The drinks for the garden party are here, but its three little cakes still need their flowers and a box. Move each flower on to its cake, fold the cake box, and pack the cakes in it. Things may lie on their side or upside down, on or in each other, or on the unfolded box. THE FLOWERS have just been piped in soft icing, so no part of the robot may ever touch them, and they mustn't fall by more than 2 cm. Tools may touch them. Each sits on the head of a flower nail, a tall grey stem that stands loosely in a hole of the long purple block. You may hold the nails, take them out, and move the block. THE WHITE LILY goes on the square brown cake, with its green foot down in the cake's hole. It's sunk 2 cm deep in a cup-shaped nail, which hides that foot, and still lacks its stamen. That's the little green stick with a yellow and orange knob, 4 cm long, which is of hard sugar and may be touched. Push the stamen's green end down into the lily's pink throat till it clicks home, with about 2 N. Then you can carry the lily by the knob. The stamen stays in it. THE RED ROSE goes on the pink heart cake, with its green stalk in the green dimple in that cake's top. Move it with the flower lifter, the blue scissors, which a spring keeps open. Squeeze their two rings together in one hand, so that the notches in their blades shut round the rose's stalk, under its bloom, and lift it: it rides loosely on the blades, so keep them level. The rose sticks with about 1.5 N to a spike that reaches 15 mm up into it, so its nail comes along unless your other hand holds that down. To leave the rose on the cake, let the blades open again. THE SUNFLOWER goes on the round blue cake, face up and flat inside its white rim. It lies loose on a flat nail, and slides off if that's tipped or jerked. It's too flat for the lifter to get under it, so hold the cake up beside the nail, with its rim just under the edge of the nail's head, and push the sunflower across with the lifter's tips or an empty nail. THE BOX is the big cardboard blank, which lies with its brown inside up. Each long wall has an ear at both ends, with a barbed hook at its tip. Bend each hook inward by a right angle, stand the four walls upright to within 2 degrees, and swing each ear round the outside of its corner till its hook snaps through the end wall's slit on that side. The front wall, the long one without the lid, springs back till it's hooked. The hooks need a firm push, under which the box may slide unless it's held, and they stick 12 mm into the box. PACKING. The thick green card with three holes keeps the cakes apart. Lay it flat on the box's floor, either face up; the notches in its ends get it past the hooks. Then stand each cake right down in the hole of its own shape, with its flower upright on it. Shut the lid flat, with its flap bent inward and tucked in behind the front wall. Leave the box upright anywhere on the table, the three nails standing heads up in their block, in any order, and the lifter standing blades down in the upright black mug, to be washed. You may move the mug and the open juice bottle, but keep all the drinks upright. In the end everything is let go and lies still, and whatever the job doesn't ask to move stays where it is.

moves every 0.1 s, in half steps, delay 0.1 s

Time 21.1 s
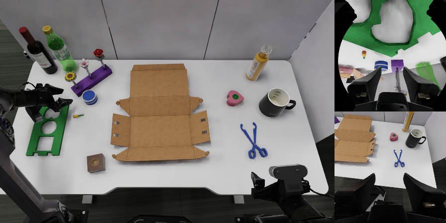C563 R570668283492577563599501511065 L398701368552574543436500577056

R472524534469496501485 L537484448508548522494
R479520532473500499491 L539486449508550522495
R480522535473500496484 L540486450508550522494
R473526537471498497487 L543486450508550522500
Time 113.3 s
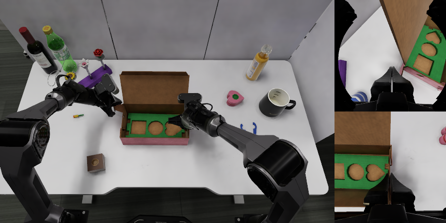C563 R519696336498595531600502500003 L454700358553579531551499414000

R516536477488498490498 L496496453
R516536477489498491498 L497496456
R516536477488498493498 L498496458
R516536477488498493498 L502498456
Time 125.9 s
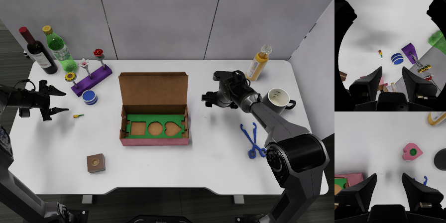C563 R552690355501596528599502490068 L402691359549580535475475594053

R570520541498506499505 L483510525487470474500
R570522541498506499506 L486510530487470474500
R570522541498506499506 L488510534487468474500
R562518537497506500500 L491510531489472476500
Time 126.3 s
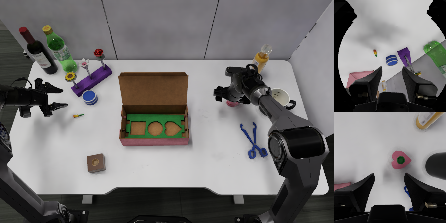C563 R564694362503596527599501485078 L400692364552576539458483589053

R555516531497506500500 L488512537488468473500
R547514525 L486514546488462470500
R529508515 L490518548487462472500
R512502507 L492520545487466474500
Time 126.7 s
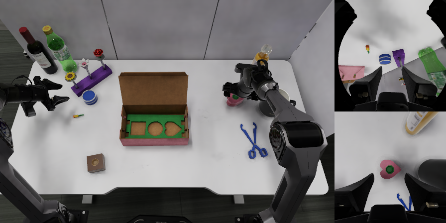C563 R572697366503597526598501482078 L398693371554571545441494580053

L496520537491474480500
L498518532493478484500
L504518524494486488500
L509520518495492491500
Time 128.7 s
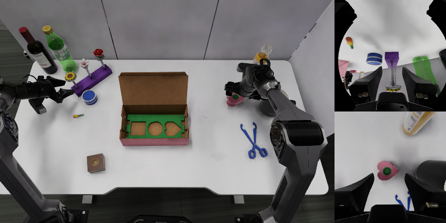C563 R573697367503597525598501482078 L399699379554568550430504571053

hold
hold
hold
R497514503 L503514505
R495528506 L510526510
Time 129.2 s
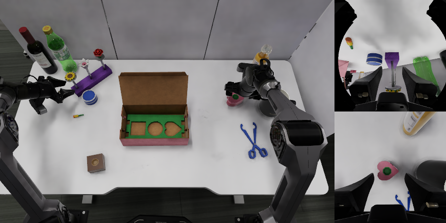C563 R573697367503597525598501482078 L399700379554568549430504571053

R496548512 L516542518
R495564516 L521550525
R497564516 L520546526
R500560513 L518538522
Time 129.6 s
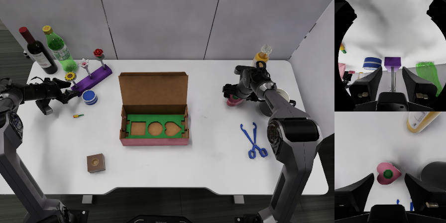C563 R572705368503597524599502483078 L403707382555568549430506571053

R501540508 L509520515
R502524504 L501508508
R503512503 L496500505
R504508501 L496500502
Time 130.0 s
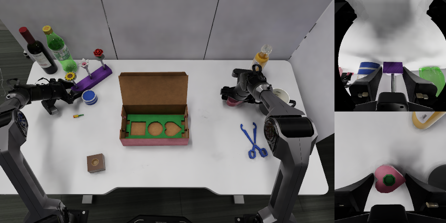C563 R571709369502597525599502483078 L405710384555568549430506571053

R504508501501502498495
R503508500501502498495
R503508500501502498491
R504508501501502498491
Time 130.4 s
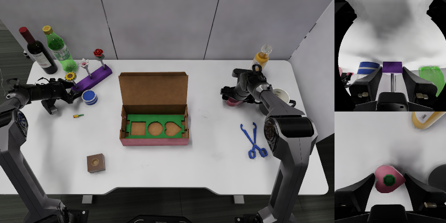C563 R571709369502597525598502482071 L405710384555568549430506571053

R504508501501502498491
R503508500501502498491
R503508500501500498491
R503508500501500498495
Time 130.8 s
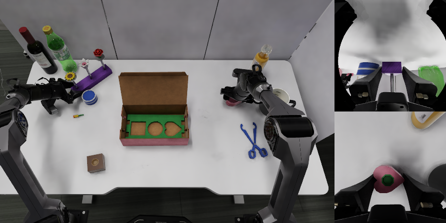C563 R572709369502597525598502482065 L404710384554568549430504571054

R503508500501500498495
R503496500501500498495
R503484500501500498506
R503478500
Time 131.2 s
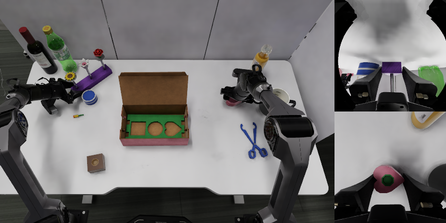C563 R571709369502597525598502482065 L404710384554568549430504571054

R504480498
R503474503
R503470505
R503468505
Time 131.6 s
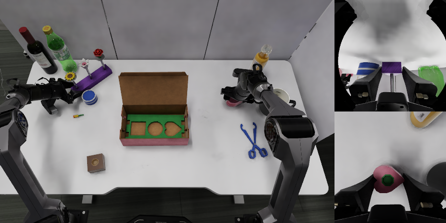C563 R572707368503597523598502481065 L404710384554568549430504571054

R502468504
R502468504
R502472504
R502478504
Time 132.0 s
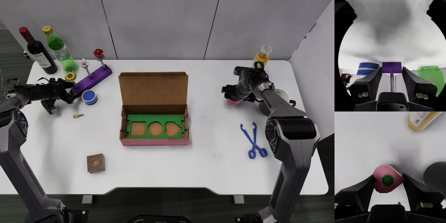C563 R572704368503597523598502481065 L404710384554568549430505571054

R502482504
R502486504
R501486506
R501486506
R501486506
R501486506
R502488504
R500488503
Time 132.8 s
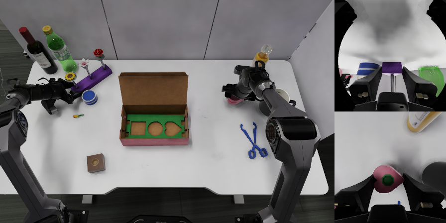C563 R572703369503597524598502481065 L404710384554568549430505571054

R500490503
R500492503
R500494503
R500492503
R500492503
R502492501
R502494501
R503494503
R503494503
R502494501
R502494501
R503494503
R503494503
R502494501
R502494501
R503494503
R503494503503500500490 L500500500500500500460
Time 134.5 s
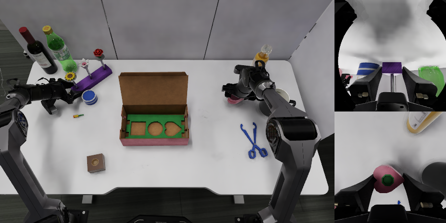C563 R572703369503597524598502481065 L404710384554568549430505571054

R502494501 L500500500500500500460
R502494501 L500500500500500500460
R503494503 L500500500500500500460
R502494501 L499498502500500500460
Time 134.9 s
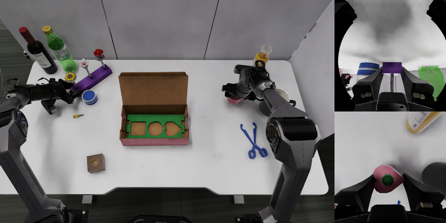C563 R572703369503597524598502481065 L404710384554568549430505571046

R482496501503508500490 L500478503503500500490
R462496500502514501490 L502458507
R437496498502524501490 L502436507506502499490
R424496496502530501490 L502414507507502498490
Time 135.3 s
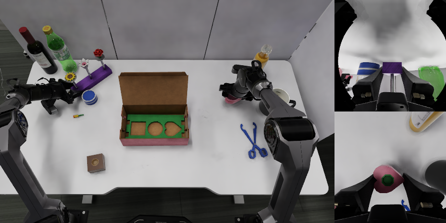C563 R566702368503597525597503476065 L404709384554569548430505571046

R428498496500530500490 L504404511510502498490
R430504495500532500490 L507392503510502498490
R428510494498534499490 L505384497510500498490
R435510494498532499490 L505390494510500498490
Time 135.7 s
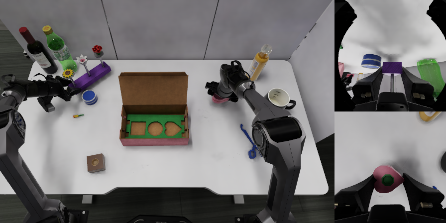C563 R552701368507597524592503460065 L404700383553569549430504571046

R454522496498524499490 L505416465507500495490
R473534499498518499490 L505442440507498495490
R490532500500512497490 L502458443505498497490
R500532503500508497490 L502464443508498496490
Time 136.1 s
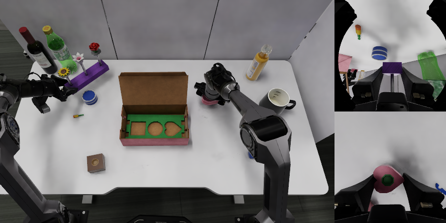C563 R545705367510597522587502451065 L405695374554570548429507571046

R503530505 L499464443510496498490
R503524505 L498464455511496499490
R504516508 L496466451511496499490
R503512505 L497470443511496499490
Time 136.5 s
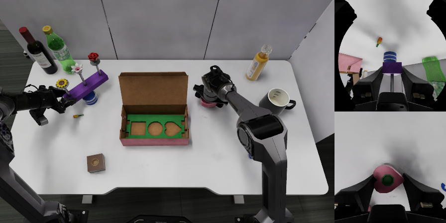C563 R545708367510597521586502449065 L405695363553570548428507569046

R505510504 L498470452511496496490
R505508504 L499472448511496496490
R505508504 L501472442510496498490
R505508504 L500472452510496498490
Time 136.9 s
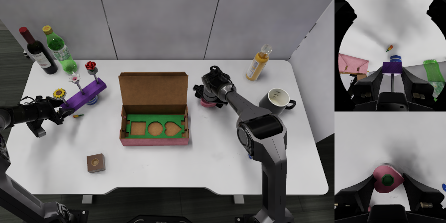C563 R545708367510597521586502449065 L405695351552569550427507568046

R505508504503500497517 L501474447510496498490
R504506501503500497517 L501476442510496498490
R503506500501500498512 L500476452511498496490
R501506498 L503478446511498496490
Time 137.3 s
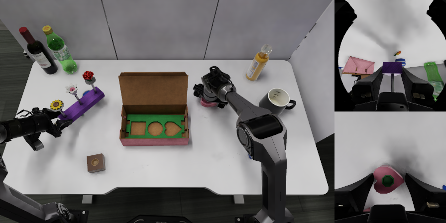C563 R545709368511597523586502449081 L405696340551570551425506566046

R501504498 L503478438511498496490
R501504498 L507476449509498495490
R503504497 L510482446509500495490
R501504498 L510488439509500495490
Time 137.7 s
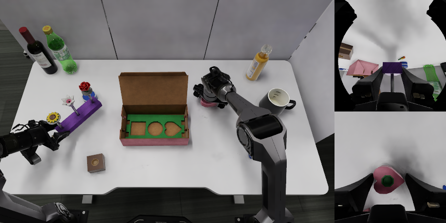C563 R545709368511597523586502449081 L404696330548570553423505563046

R499488494 L510502446511500493490
R499470492 L510514462511502493490
R507448475497496500500 L510516485511502493490
R514430460496492499500 L507518501509502492490
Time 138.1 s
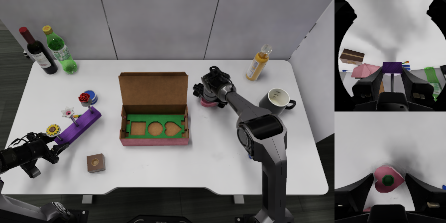C563 R545705368511596524586503450081 L404701321548569554423505563046

R517438457494492501500 L507512508508500493490
R531466443490486500500 L505510509508500493490
R544492430487482500500 L508508509508500493490
R554504420484478500500 L508510509509500492490
